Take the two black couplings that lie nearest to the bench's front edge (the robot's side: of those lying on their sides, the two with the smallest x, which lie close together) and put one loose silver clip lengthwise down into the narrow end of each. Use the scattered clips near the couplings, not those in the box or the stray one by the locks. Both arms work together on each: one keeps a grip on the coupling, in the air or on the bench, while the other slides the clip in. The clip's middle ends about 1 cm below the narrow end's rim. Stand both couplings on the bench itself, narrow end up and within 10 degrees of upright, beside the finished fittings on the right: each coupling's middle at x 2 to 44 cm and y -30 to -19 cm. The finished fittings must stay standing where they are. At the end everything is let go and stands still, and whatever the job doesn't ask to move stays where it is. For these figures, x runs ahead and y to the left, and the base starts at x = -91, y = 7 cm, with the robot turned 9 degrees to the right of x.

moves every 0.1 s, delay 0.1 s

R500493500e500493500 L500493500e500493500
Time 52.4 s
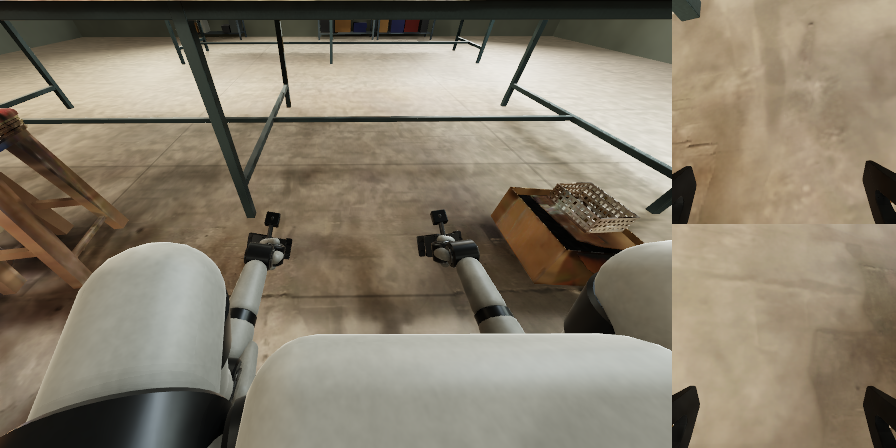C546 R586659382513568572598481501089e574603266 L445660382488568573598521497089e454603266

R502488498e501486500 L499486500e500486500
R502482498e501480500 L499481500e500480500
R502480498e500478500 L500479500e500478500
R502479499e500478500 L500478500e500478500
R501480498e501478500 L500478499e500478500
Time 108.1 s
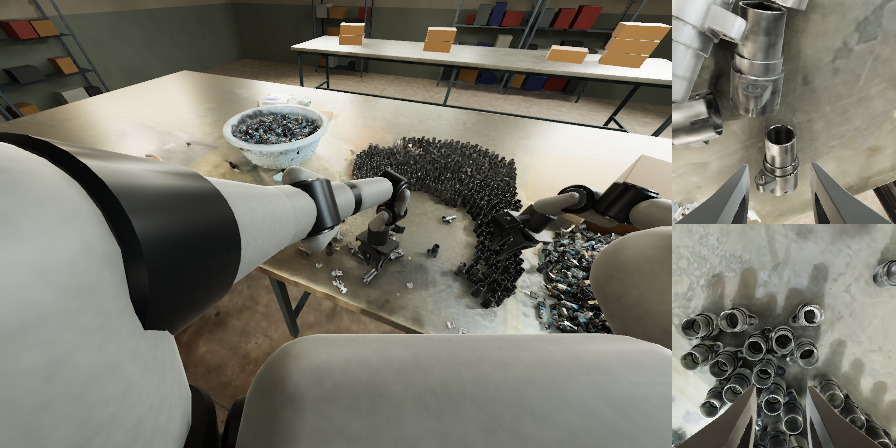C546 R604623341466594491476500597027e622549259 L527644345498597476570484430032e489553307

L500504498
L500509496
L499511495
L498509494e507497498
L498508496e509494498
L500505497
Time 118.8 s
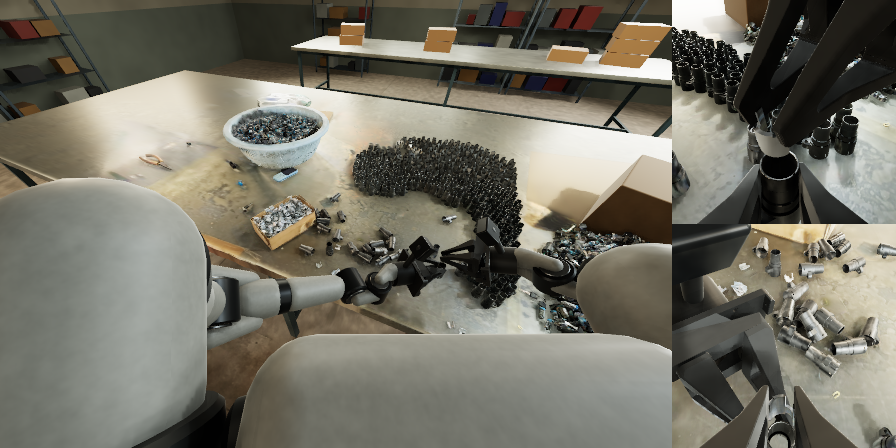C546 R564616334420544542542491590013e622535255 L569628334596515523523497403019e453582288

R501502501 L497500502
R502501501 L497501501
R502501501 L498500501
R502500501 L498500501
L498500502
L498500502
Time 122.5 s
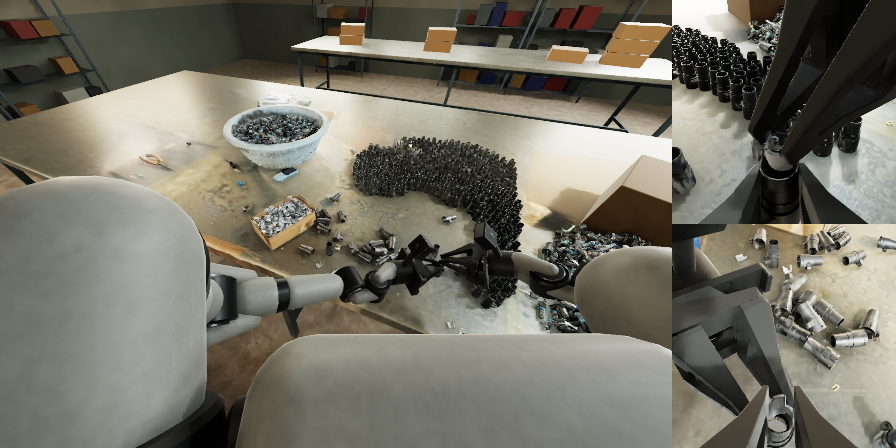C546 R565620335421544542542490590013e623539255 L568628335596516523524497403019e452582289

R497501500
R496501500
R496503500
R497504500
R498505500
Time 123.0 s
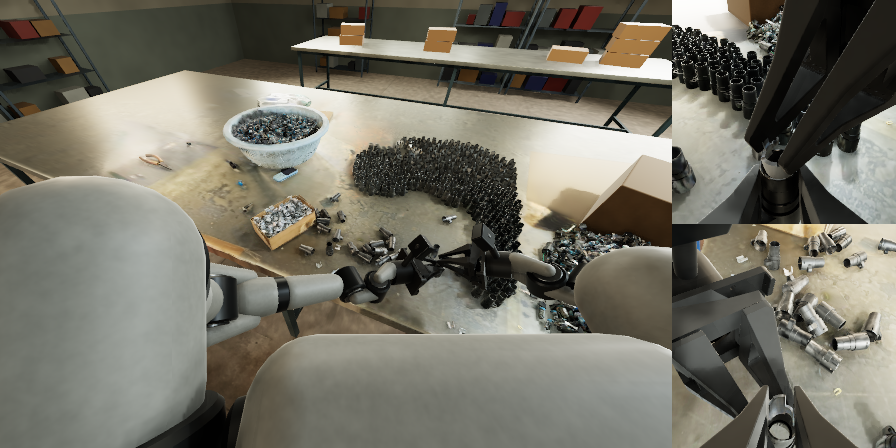C546 R563620335421544542542490590013e623540254 L568628335596516523524497403019e452582289

R500506500 L501498500
R503507500498500504490 L501497500
R504507500496500508490 L501497500
R503504500497500507490 L501497500
R501501501499500503490 L501497500
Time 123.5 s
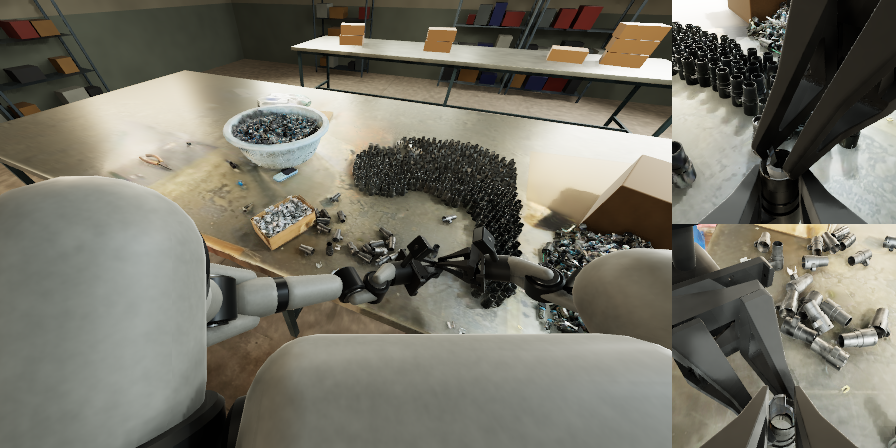C546 R564623334418540541542494590013e623544254 L567629335596517523524497403019e452581288

L501498500
L501498500
L501498500
L501498500
L501498499
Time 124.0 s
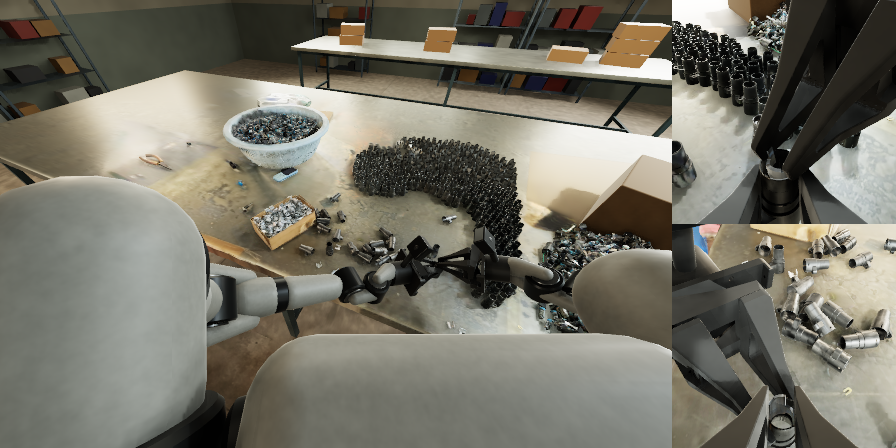C546 R564623334417539540542495591013e623545254 L567629335596517523524497403019e452581288

L501498499
L501498500
L501498500
L501498499
L501498499
L501498500
L501498500
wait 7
R500499500500500500515
R500499500500500500515
R500500499500500500513
R497499498
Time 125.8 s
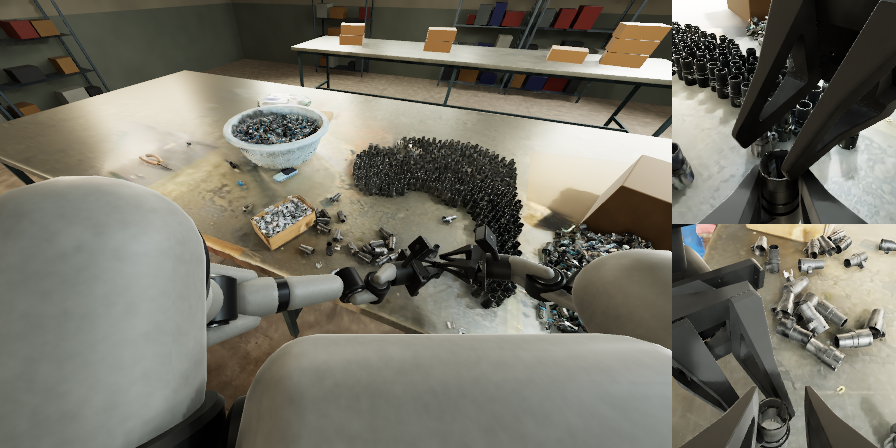C546 R565623336418539541543495590025e623544254 L568629334596517523524497403019e452582289

R498499498
R498500498
R498500498
R508490495497493493500
R519480491493487486500
R540478496492479476500 L498499502
R556480507494476470500 L498501502
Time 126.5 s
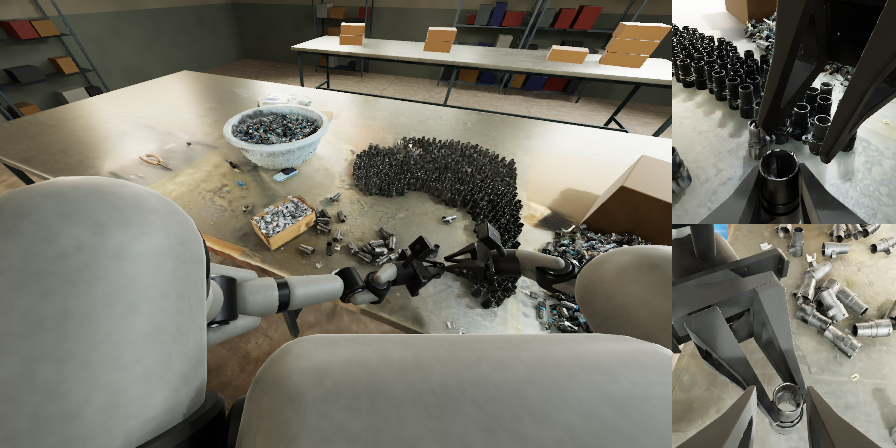C546 R569620331418551527530498595027e623538255 L568628334596517523524497403019e452582289

R562489517497475468500 L507503500
R561499519498476468500 L515504500499499501490
R549507519500480473500 L528505500499498501490
R538510516501482478500 L535509498499497501490
R527510513501487484500 L537513496499497500490
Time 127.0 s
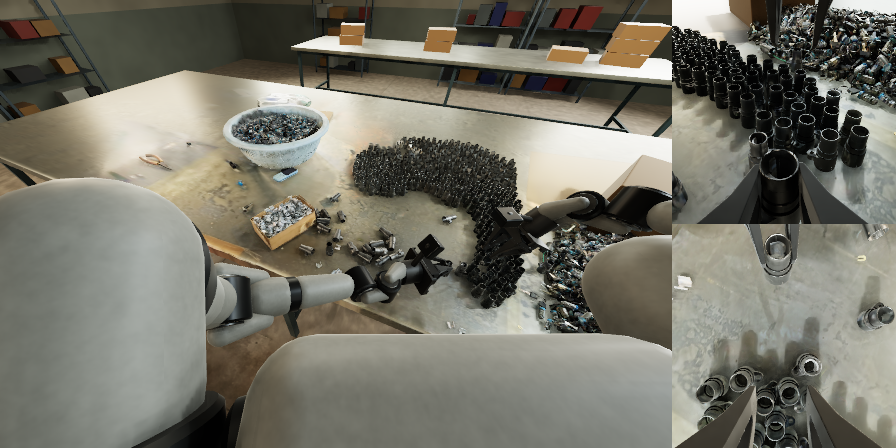C546 R599620338457590493483500599027e623540258 L577629336595517526527497404019e460584289

R520506512502491489500 L537513496499498500490
R510497510503494495500 L531519497499497500490
R506491509503498498500 L527522497
R504492506 L517523495499498500490
R504493505 L510520495
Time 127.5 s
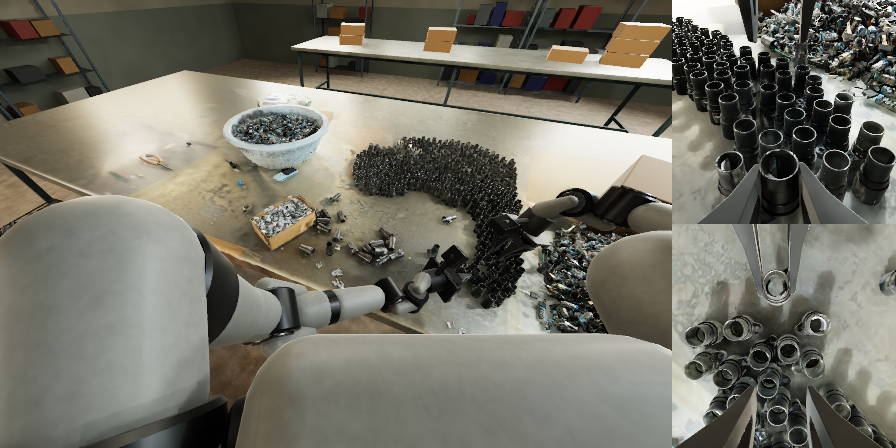C546 R603624340465593490475501597027e622549259 L589638336594518530531497405019e475590287

R504493505 L505515496
R504493505 L502513497
R504494504e500492502 L501510496e506505493
R502497502e500492502 L501509496e505505493
R500498501 L502508495
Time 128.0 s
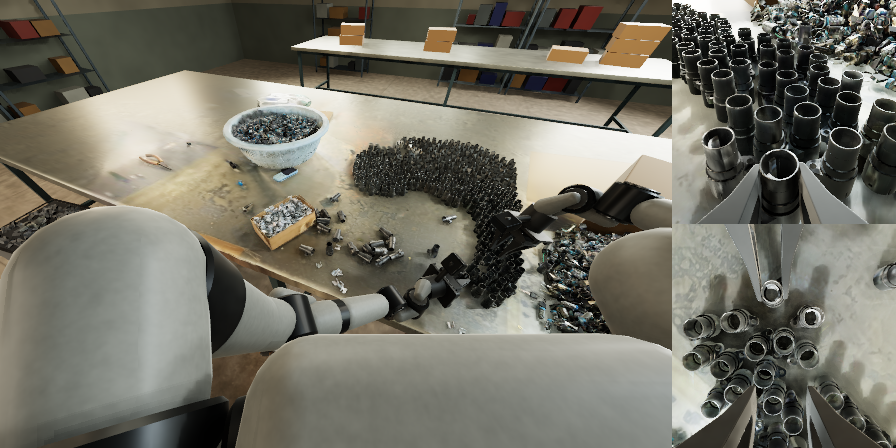C546 R604623341466594491475501597027e622549259 L591644336593517532532497405019e480592285

R500498501 L502506495
R500499500 L501503496
L501502496
L501502496
L501503496
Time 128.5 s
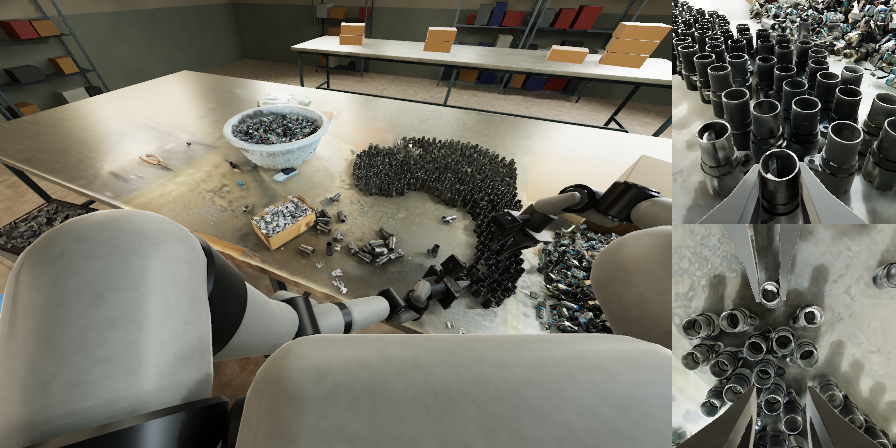C546 R604622341466594491475500597027e622548259 L591645336593517531532497405019e481593284

L501503496
L500502497
L499502498
L499502498
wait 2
L500500499500499500515
L500500499500499500515
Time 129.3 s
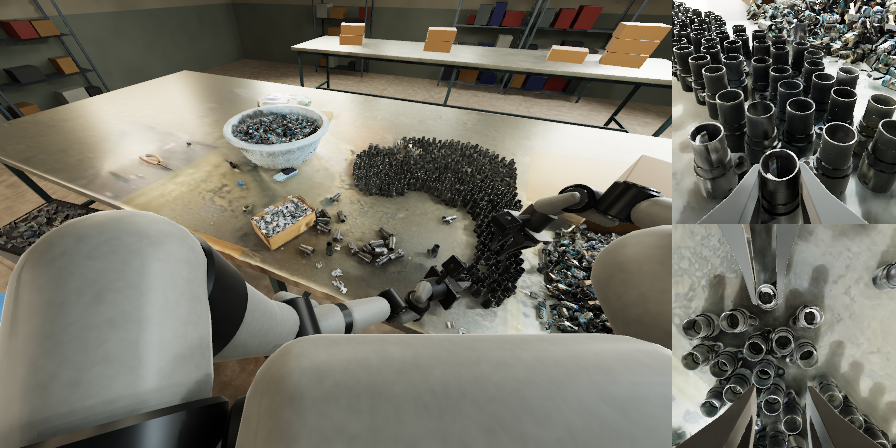C546 R604622341466594491475500597027e622548259 L592645335594517531532497405019e482593284

L500500500500500500513
L499498502
L499498502
L500498501
L500498501
L497489500
L493481499
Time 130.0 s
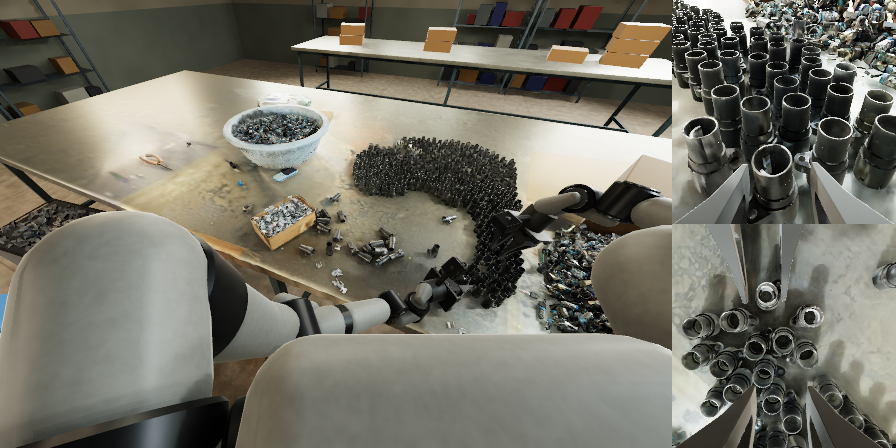C546 R604622341466594491475500597027e622548259 L591645334594517530531497405032e479593284

L486472498
L480470497
L477475496
L478480497
L483487497
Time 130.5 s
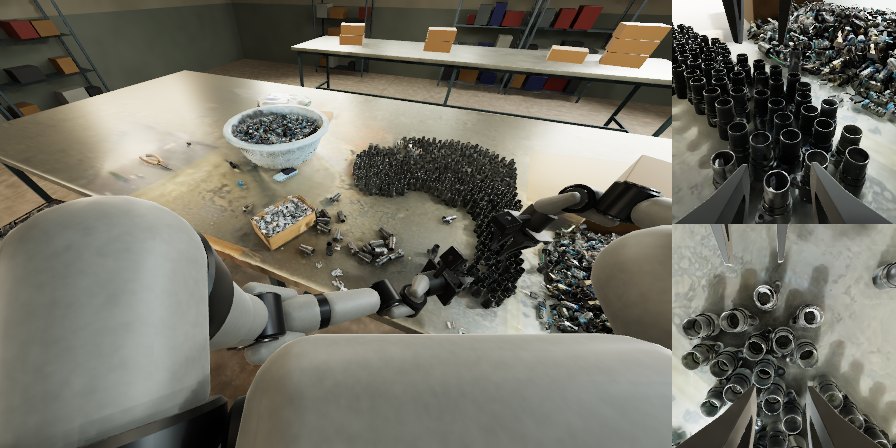C546 R604622341466594491475500597027e622548259 L585632332594516530531497405032e468590286

L487490498
L493495498
L497498499
hold
hold
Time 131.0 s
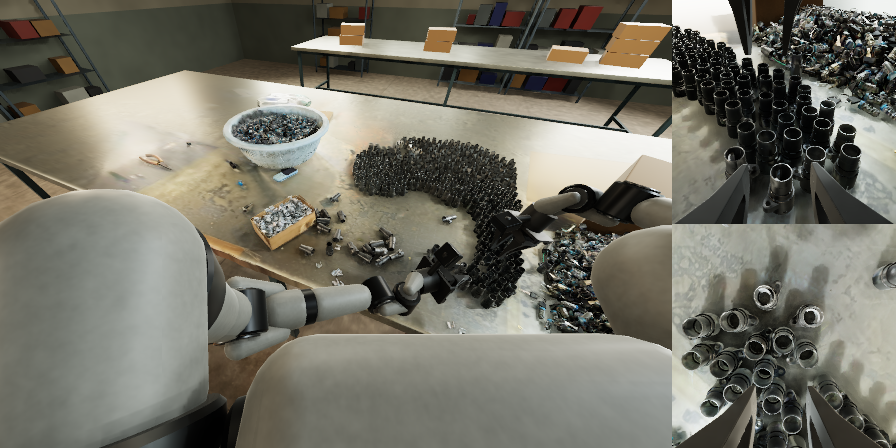C546 R604622341466594491475500597027e622548259 L581629332594517531531497405032e462588287

hold
hold
hold
hold
hold
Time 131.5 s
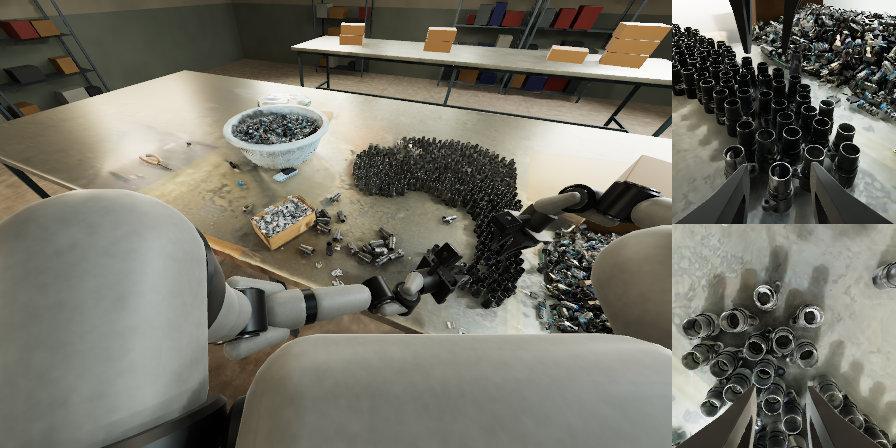C546 R604622341466594491475500597027e622548259 L581629331594517531532497405032e462588287

hold
hold
hold
hold
hold
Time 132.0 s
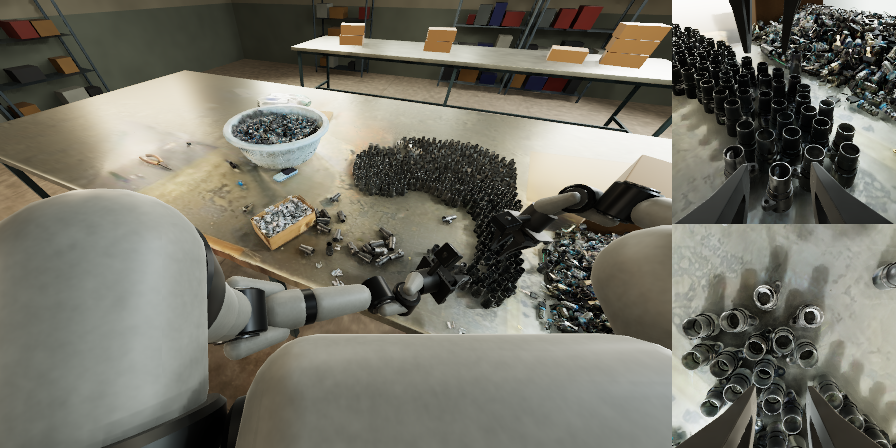C546 R604622341466594491475500597027e622548259 L581629331594517531532497405032e462588287

hold
hold
hold
hold
hold
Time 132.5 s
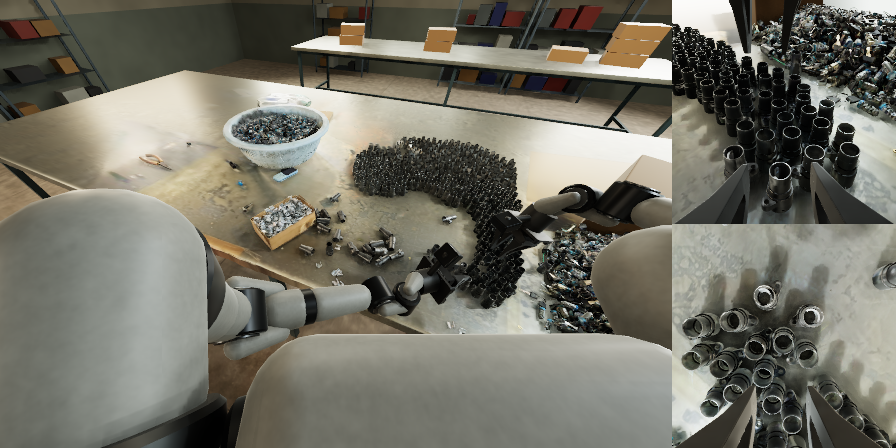C546 R604622341466594491475500597027e622548259 L581629331594517531532497405032e462588287

done
